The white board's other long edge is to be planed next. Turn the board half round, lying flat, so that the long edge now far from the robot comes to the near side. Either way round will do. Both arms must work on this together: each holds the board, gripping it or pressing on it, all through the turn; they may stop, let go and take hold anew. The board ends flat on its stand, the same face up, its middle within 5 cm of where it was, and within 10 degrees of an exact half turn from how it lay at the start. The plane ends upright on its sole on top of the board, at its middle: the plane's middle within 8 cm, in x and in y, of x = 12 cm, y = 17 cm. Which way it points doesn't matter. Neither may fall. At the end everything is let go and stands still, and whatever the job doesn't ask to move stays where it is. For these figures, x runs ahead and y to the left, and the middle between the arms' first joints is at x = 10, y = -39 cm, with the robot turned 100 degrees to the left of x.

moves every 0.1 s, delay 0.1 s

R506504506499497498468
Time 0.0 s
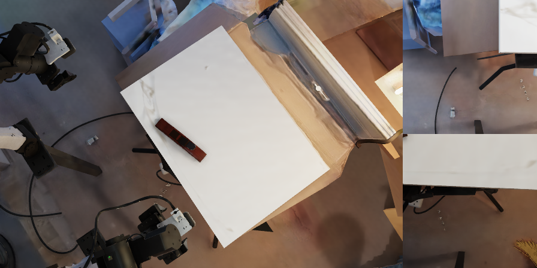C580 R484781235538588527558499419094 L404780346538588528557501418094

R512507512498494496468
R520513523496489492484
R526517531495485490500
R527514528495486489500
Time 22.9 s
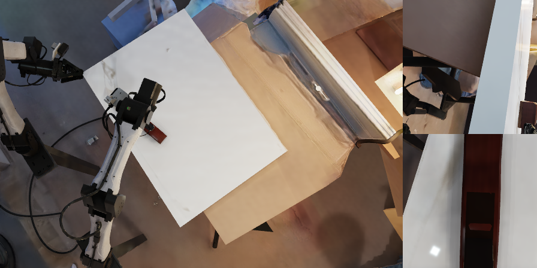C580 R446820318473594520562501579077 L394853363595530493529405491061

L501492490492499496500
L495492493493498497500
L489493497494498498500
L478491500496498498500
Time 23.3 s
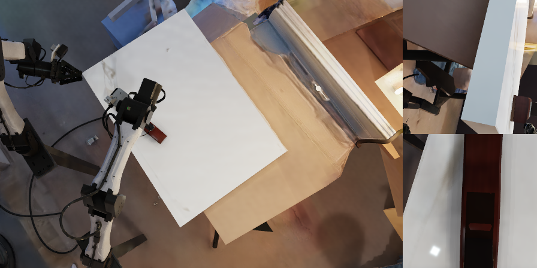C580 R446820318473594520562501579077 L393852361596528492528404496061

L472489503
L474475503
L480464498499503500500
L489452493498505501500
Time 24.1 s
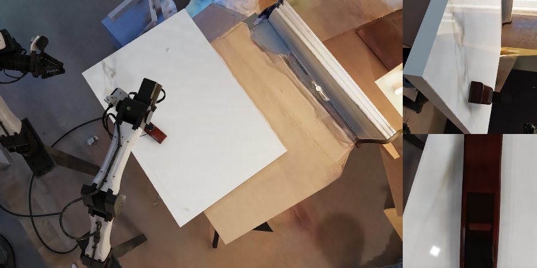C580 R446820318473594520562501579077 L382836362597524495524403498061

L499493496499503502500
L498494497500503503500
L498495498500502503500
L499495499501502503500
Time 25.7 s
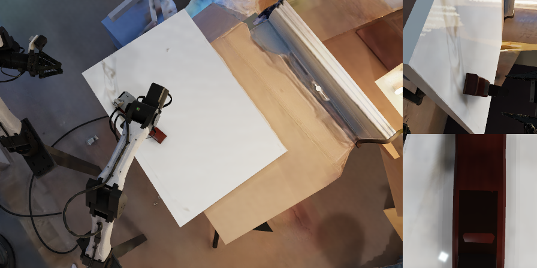C580 R447834318469593519564506577077 L382833361596526492526403499061

R497516509510500502500
R497510508509499501500
R497502508509499501500
R497498506508499501500
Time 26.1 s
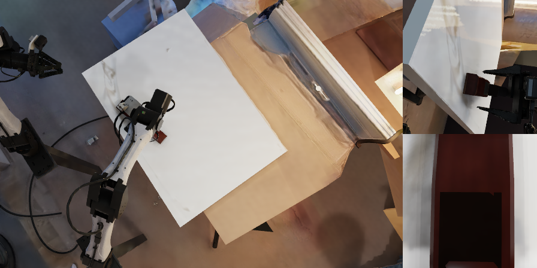C580 R448845319468592522564504577077 L382833361596526492526403499061

R496497501505500501493
R496496498503500502493
R495496496501499502486
R495495493500499502486
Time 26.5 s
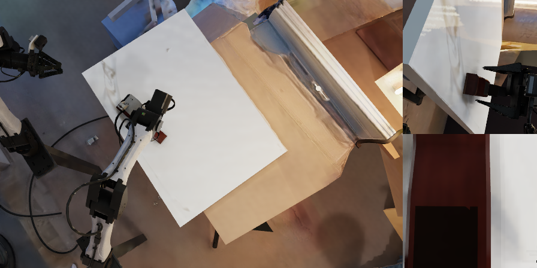C580 R448846322468591527564499577069 L382833361596526492526403499061

R495495493500499502486
R495495493500500502486
R495495493500500502486
R496495495500500502486
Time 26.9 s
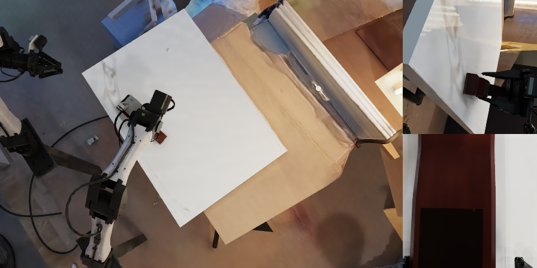C580 R447845320467591527564500577045 L382833361596526492526403499061

R498496498500500501486
R499496499500500501486
R499497499500500501486
R499497499500500501493
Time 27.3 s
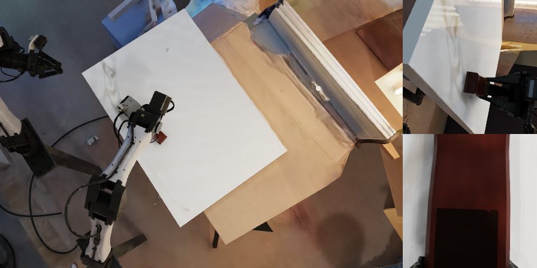C580 R447845320467590527564500577037 L382833361596526492526403499061

R499497500500500500493
R499492500500500501493
R499487499
R500476499
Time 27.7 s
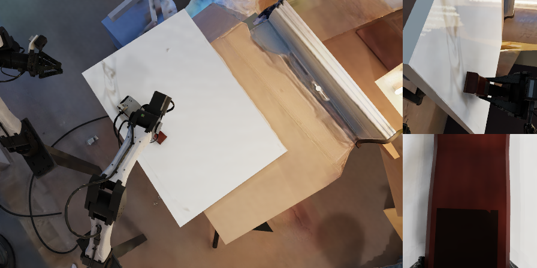C580 R447845320467590527564501577037 L382833361596526492526403499061

R500465500
R501466504
R502472508504500498490
R501481506504500498490
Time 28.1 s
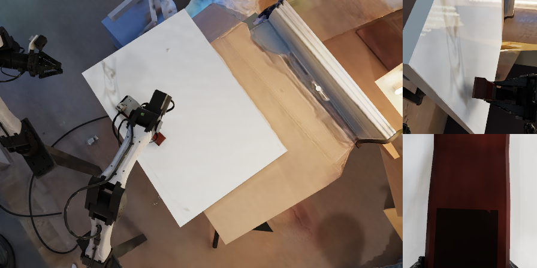C580 R447841318465591524564504577037 L382833361596526492526403499061

R501484506504500499490
R502484508505500498490
R502484508505500498490
R502484508505500498490
R502485507505500498490
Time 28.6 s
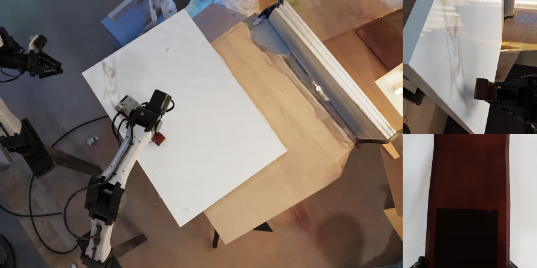C580 R447839319465591524564504577037 L382833361596526492526403499061

R501489506504500499490
R500495504
R500501503
R500504501
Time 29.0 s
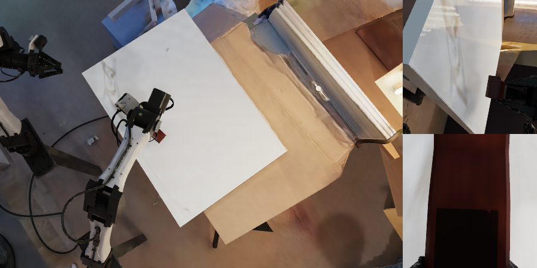C580 R447836320467590527564500577037 L382833361596526492526403499061

R500504501
R499504501
R499504501
R499504501
R500504501
R500503500
R500503500
R499503500
R505504502499504500490
R512503505498508500490
R526503509498515499490
R538503513498521499490
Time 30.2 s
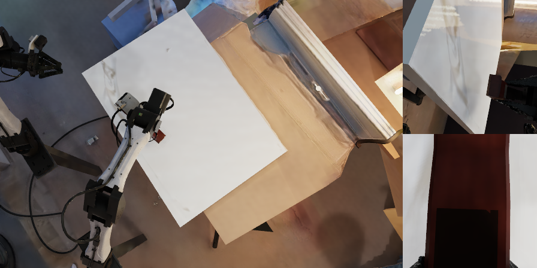C580 R448835320467590529566501575037 L382833361596526492526403499061

R547508513497526499490
R550515511495528499490
R551517510495529498490
R551515512496529498490
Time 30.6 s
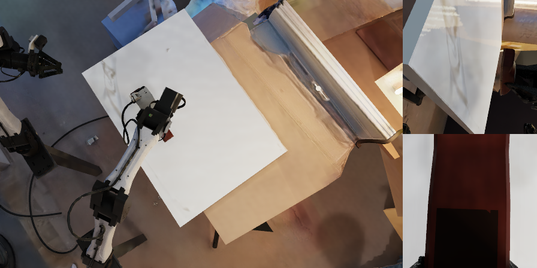C580 R459833324473590536582502557037 L382833361596526492526403499061

R552513512498529497490
R554511512499530497490
R548519509499526497490
R542528509499522497490
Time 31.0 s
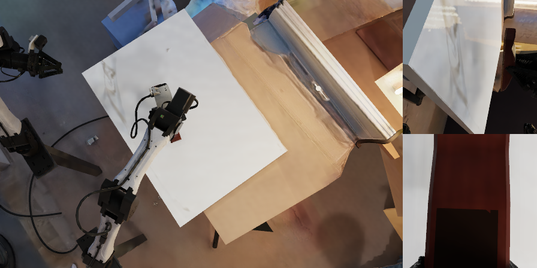C580 R471833326482590540594504534037 L382833361596526492526403499061

R530534508499514496490
R520537507499509496490
R514535505499505496490
R512533503498504496490
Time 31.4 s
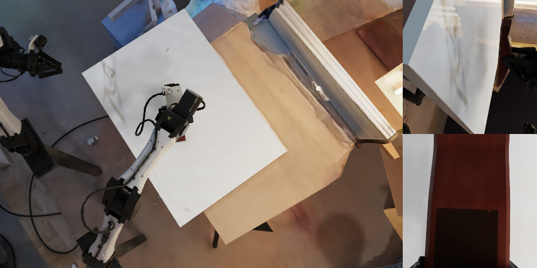C580 R477838328487590542598504521037 L382833361596526492526403499061

R512525504499503495490
R512521504499502495490
R512520503498502495540
R511519502498502495540
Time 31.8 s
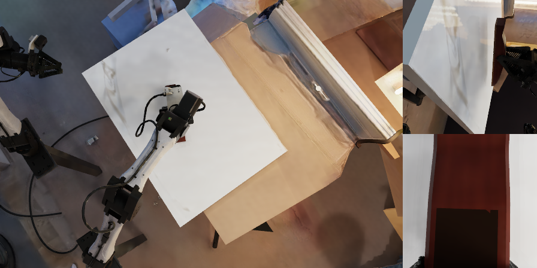C580 R478840328488589543598504520051 L382833361596526492526403498061

R511519501498502496526
R510520499497502496500
R508521496495502497500
R505522495495502499500
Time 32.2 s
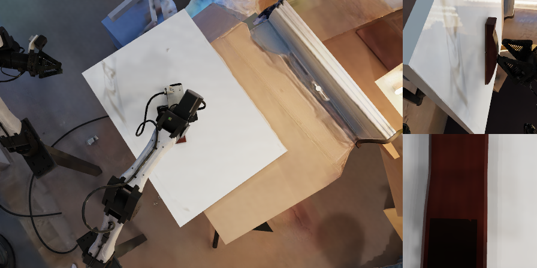C580 R480840330491589546598500520077 L382833361596526492526403498061

R502520494495501500500
R500515495496501501500
R500499497
R500486499
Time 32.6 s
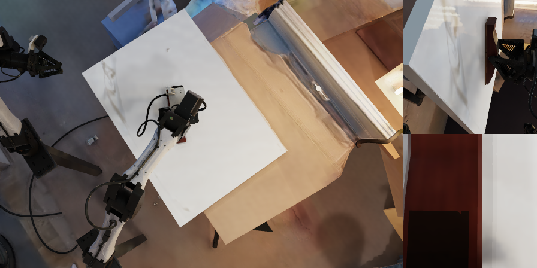C580 R480845329492591542598500519077 L382833361596526492526403498061

R499465499
R499446500
R498432499502500500500
R495430493502500500500
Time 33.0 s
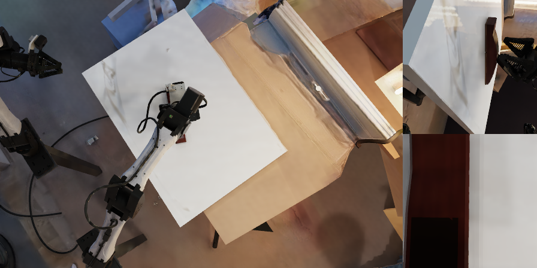C580 R482835331494589545598497518077 L382833361596526492526403498061

R491457487498500502500
R491482485495500504500
R491502485493500505500
R493507488494500505500
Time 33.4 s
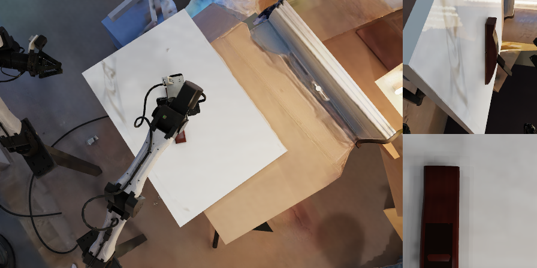C580 R482821331496588548598495518077 L382833361596526492526403498061

R495502491496500503500
R496497493498500502500
R497496494
R498495497
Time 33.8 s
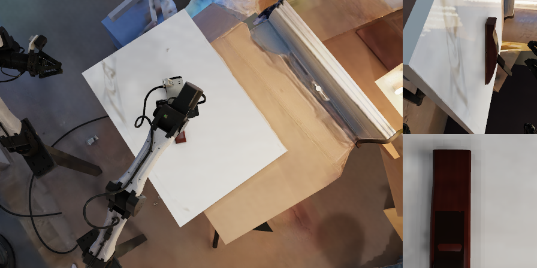C580 R481823329493590544598498519077 L382833361596526492526403498061

R499495498
R499494499
R499494500
R499494500
R499495500
R499495500
R499495500
R499494501
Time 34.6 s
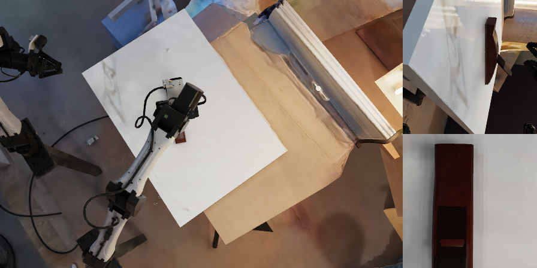C580 R481823329493590543598499518077 L382833361596526492526403498061

R500492501
R500492501
R509489498503503501493 L502498501498502502492
R519487495505505502493 L504496502497504504492
R531488490506509503486 L505495505495506508484
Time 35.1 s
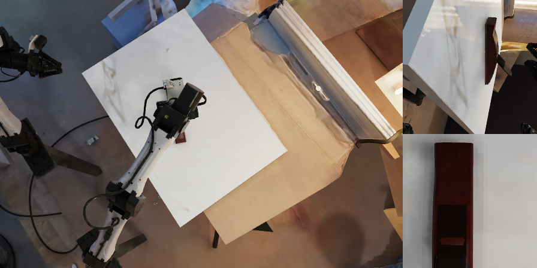C580 R482822328493590544598499517073 L382833361596526492526403499056

R538491486507511505486 L507493506494509511484
R538492488508511505486 L507493506493510513484
R536496489508510505486 L507496504491510514484
R535500491508510505486 L507498501489509516484
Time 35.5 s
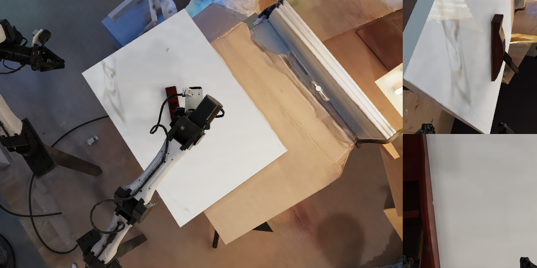C580 R496820321495587549600504503050 L385831365593534485534406496029

R532504492507509505492 L506499500488508516484
R533506490507509506500 L507501500488508517486
R535510489507510506500 L507502502488507517488
R534514489506509507500 L506503502489507517491
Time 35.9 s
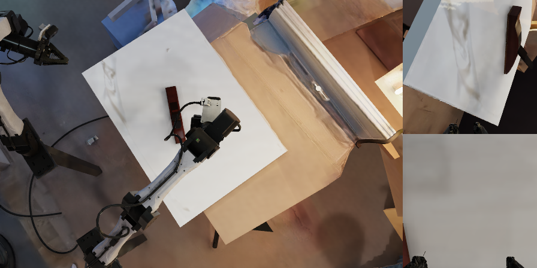C580 R507819315497584554599509491042 L388831367586544476545411497004

R534519487506509507500 L507505503488506518495
R535522486506509507500 L507508503488505519500
R533527488505509508500 L507511503487504519500
R533528486505509508500 L507514504487503520500
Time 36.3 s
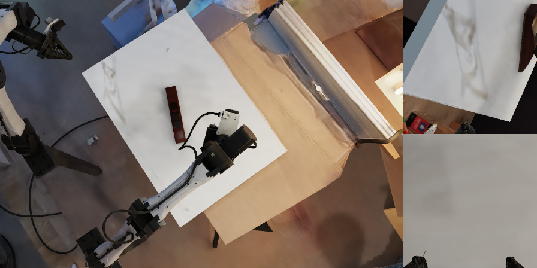C580 R517819308499581558597515481042 L391829370579553471555416496000

R533532485505509509500 L508515505488503521500
R532535485505508509500 L508514505489502521500
R533540482505509510500 L509513506491502521500
R532541480505509510500 L509513506491500522500
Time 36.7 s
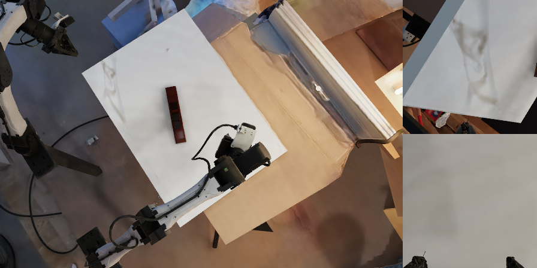C580 R528820299502578563593522470042 L396830373569564466567426496000

R530540481504508509500 L508514507492500522500
R530539480505508509500 L510514507493498522500
R529539480505508509500 L511515508494498522500
R527537481505508508500 L510515508495497521500
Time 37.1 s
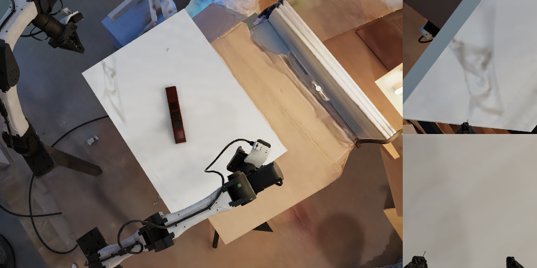C580 R536824291504576565588528462042 L401831376559572465576435496000

R519533489504505507500 L505515506495497518500
R515533492504504507500 L503517505494496517500
R513535494503503507500 L503518505494496516500
R512535494503502506500 L504519505495497515500
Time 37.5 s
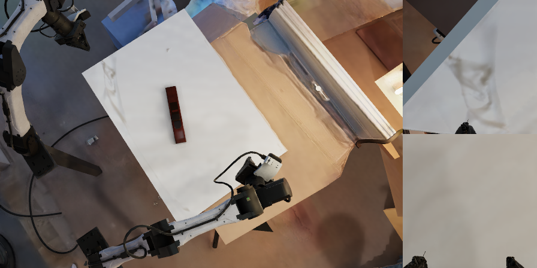C580 R543826284507574567583533456042 L405831378551579465583444497000

R511535495503502506500 L504518503496497513500
R511533495503502505500 L502517503496497512500
R510533496502502505500 L501516505497497511500
R508533498502501506500 L502516506497498511500
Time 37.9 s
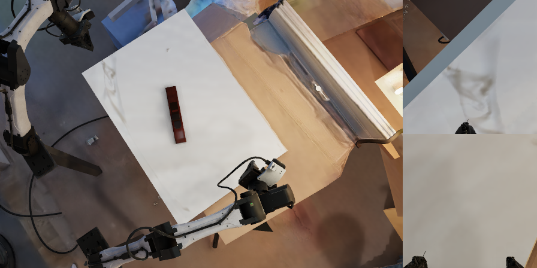C580 R546827280508572569581536453042 L407833379546581465587450500000

R508532499502501505500 L502516505497498511500
R508533498502501505500 L502515504497498510500
R508530498502501504500 L500515502497498510500
R507528500501500504500 L498514502497499509500
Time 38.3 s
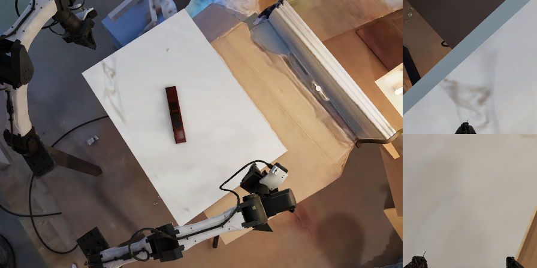C580 R547828278508571570579538452042 L409834380544583466588453501000

R504529503501499504500 L497514502497499508500
R503529505501499504500 L497513501497499508500
R501527505501499504500 L497513500497499507500
R502526505501499504500 L497513500497499507500
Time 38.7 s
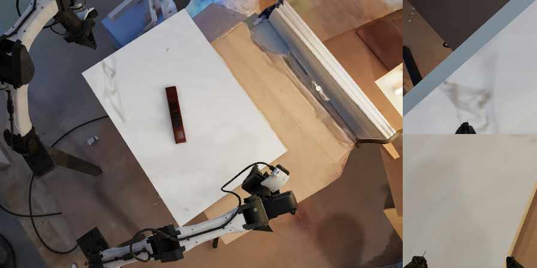C580 R548829278508571570579538452042 L409834381543584466589455501000

R502525504500499504500 L497511500497500506500
R501520503 L497507500498500504500
R501507502 L498502500
R501494502
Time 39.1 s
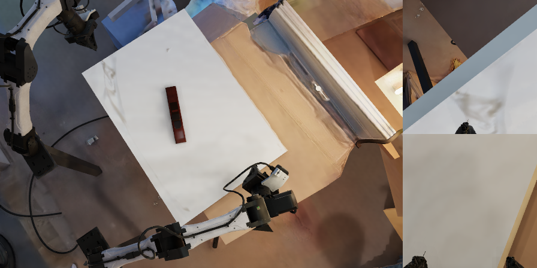C580 R548838278504572569577542452042 L409838381538585464591460502000

R501490501
R500493501
R499497500
R499497499
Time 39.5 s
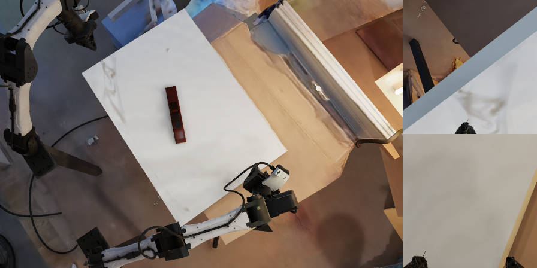C580 R549836279505571570578541452042 L408838381538585464592460502000

R499497499
R498498499
R498498500
R498499499
R498498499
R499498499
R498499499
R499498499
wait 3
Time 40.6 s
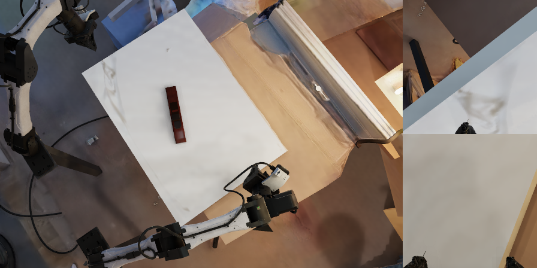C580 R548836278505571570577542452042 L408838381538585464592460502000

hold
R500498500
R500507500 L500511500499500501500
R500515500501501500500 L500522501498500502500
R501523501 L501532500498500502500
R505522503502501497500 L501540500498500502500
